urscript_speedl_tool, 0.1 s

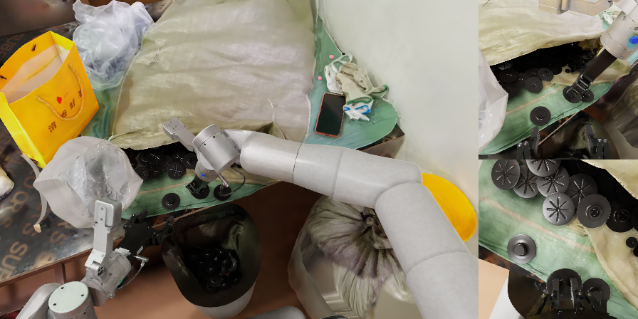R -104 812 384, -24 96 14, 74 8 67, 15. L -191 742 269, 34 47 82, 94 -15 -30, 62. Camera 876, 0 87 50, 100 0 0

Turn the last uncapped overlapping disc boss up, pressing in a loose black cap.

speedl(in_tool([-0.008, -0.032, 0.044, -0.10, -0.10, -0.09]), a=5) # right
rq_move(254) # right
speedl(in_tool([-0.042, -0.066, -0.069, 0.15, -0.09, 0.27]), a=5) # left
rq_move(28) # left
